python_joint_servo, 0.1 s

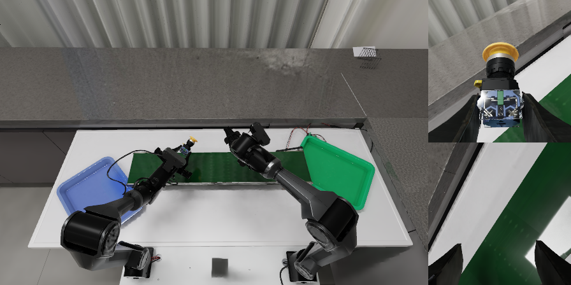R joints 45 96 -85 -25 62 109, 344 -55 228, 55 1 -84, -69 -56 -46, 62. L joints -14 84 -24 20 -44 8, 352 142 185, 87 -44 -21, -49 -80 -34, 35. Camera -102 13 907, 57 2 -82, 2 -100 -1
right.servo_j([0.782, 1.677, -1.492, -0.429, 1.081, 1.907])
right.gripper.move(0.062)
left.servo_j([-0.244, 1.467, -0.421, 0.342, -0.765, 0.140])
left.gripper.move(0.035)

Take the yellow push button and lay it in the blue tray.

right.servo_j([0.774, 1.682, -1.481, -0.429, 1.085, 1.906])
left.servo_j([-0.092, 1.454, -0.407, 0.461, -0.760, 0.042])
left.gripper.move(0.000)
